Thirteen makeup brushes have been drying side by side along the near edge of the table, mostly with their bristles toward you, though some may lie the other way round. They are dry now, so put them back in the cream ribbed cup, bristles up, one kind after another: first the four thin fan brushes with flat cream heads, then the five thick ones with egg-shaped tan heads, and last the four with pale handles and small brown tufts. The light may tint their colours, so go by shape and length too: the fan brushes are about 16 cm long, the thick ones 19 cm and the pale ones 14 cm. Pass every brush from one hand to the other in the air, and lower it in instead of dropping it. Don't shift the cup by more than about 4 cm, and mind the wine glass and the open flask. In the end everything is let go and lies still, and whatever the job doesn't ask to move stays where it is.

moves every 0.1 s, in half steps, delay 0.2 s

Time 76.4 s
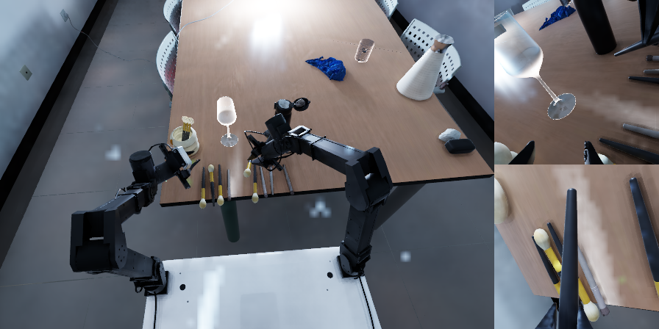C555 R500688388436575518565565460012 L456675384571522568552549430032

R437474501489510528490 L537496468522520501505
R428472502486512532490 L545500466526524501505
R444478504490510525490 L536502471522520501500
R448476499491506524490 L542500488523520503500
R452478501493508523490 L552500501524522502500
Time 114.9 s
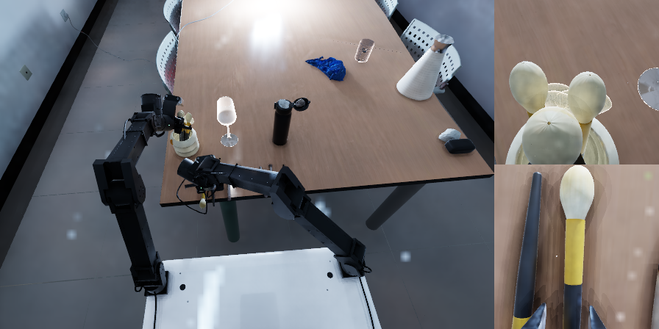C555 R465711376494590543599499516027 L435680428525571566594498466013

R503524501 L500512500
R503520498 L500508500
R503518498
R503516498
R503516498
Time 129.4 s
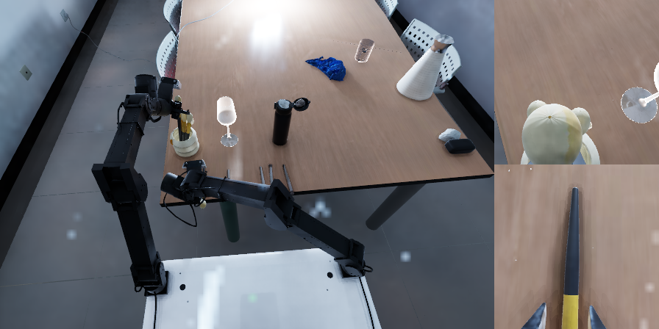C555 R457706371497580559600497509027 L437664429526570567594498466013

R496522524 L499540494
R495516515 L499520498506500499490
R495512510 L499512498
R493510507 L501510497
R494512506 L502512496
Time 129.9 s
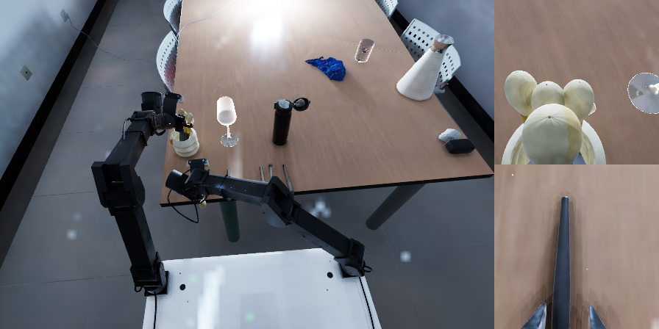C555 R458711377498580560600497508027 L438677427526569567594498466013

R494510506 L502508496
R494506506 L503500498
R494506506 L502498499
R494504506 L502500499
R494506506 L503504498
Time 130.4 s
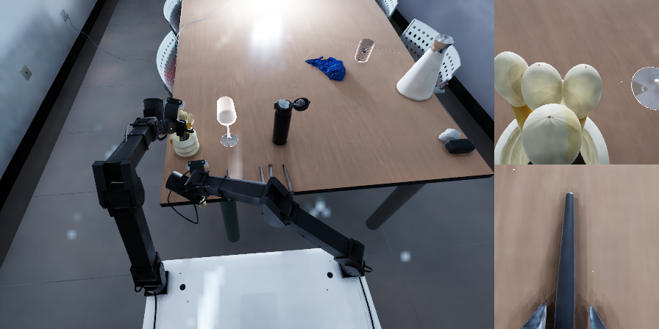C555 R457713378497580560600497508027 L438682426526569568594498466013

R493504504 L502502496
R494502501 L501496497
R496502500 L502494496
R496502500 L502494496
R496502500 L501496497
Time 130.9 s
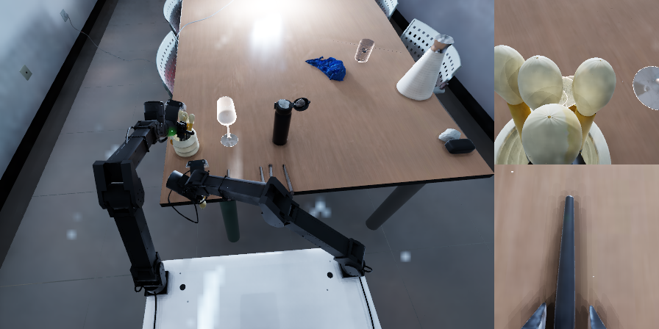C555 R457714378497580560600497508027 L438683426526568568594498466013

R496502500 L501496497
R497502499 L502494496
R497502499 L501496497
R498502497 L502496499
hold
hold
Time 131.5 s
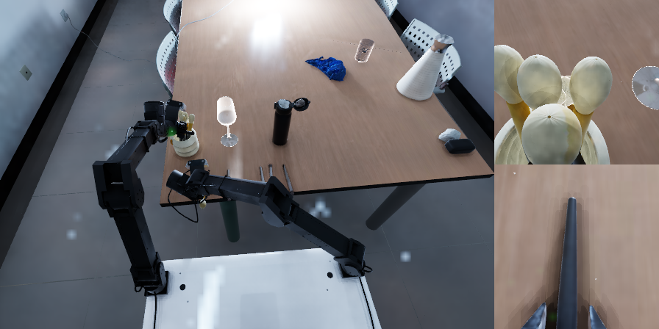C555 R457714379496580560600498509027 L438683426527568568594498465013

hold
R499502498498502501473 L500498500501498502516
R499502498498502501473 L500498500501498502516
R503502501501502497486 L498498501501498502513
R505502501501502497489
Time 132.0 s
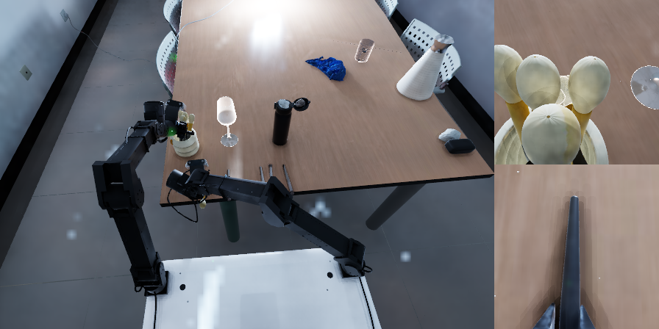C555 R456714379495581559600499509013 L438683426527568568594498465020

R505502501501502497489
R504502502502502499489
hold
R503484501498502504490
R503468501496504509490
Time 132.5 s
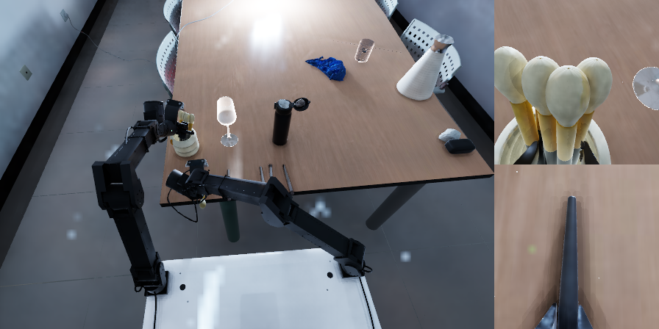C555 R456714379496580559600498509012 L437682426526568569594499466028

R508446502489510521490 L497492488505506501500
R509424506488514533490 L494482475510512501500
R508414514487516541490 L498464459523522503500
R507422515487516543490 L499454449531528505500
R507436512487516543490 L511458442536534506500
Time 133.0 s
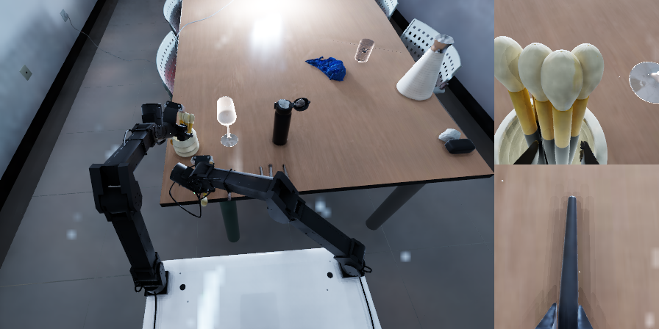C555 R460708379492584553600508502012 L437681422528566570593500462028

R508442509487516543490 L517464440536536506500
R507442512488516545490 L525474438536536506500
R508444514488516545490 L531478436536534506500
R507446515488516545490 L539484437537534508505
R509446515488516545490 L541488437537534508505
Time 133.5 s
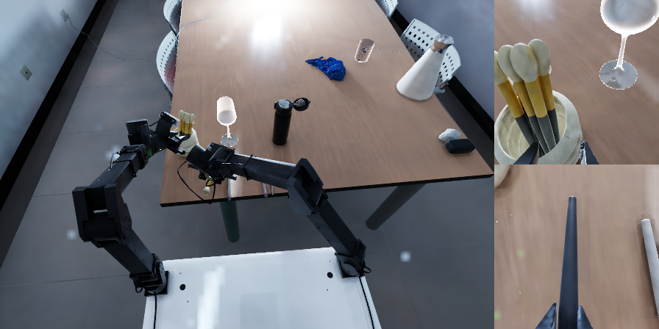C555 R467697381474586543592536483012 L440674406545546576580517442028

R509448515487514543490 L544494438536534506500
R509448515488514542490 L546496437536534506500
R500458512494508532490 L533496459525524503500
R499460510494508532490 L536496459525524503500
R505458511492510537490 L543502448528526504500
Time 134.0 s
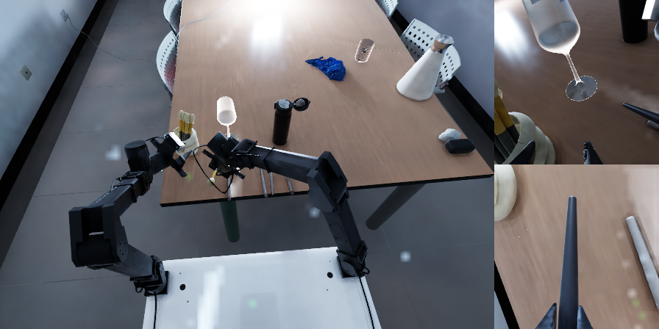C555 R473692384458583538576554465012 L449673391561529573564535432032

R501460509495508531490 L533500459521522504500
R503454517496510533490 L537498461524522504505
R510456517492512537490 L544502452529526506505
R514452515488514542490 L556506445535532507500
R513450518489516544490 L558502448536534506500
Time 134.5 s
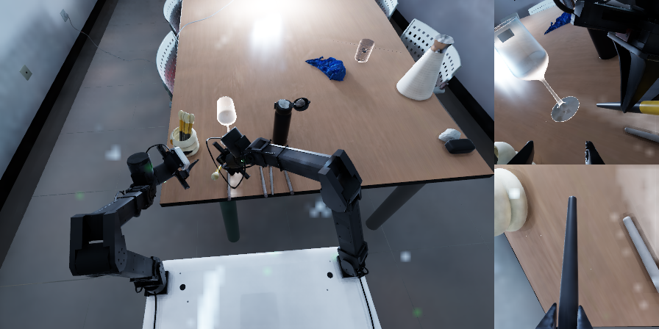C555 R477689385446577534561564454012 L457674381572518567552549430036

R510454517493512539490 L564500470536534506500
R504458514495508534490 L566502490534532505500
R496462509500504523490 L542500500524520504500
R491466505504500514490 L533496508518512503500
R488468503506498510490 L533498512513510502500
